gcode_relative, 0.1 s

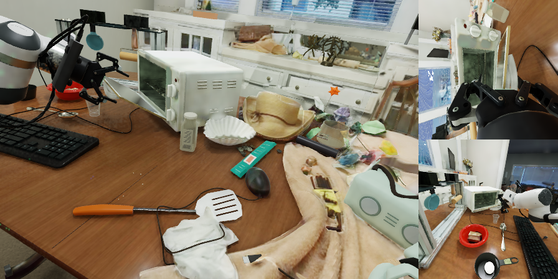R 582 -62 109, 67 -59 -45, -41 22 -89, 87. Camera 21 -638 352, 81 37 -45, 47 -88 11

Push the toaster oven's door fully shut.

G91 G1 X-0.1 Y0.0 Z-3.6 A0.5 B0.9 C0.0 S87.8
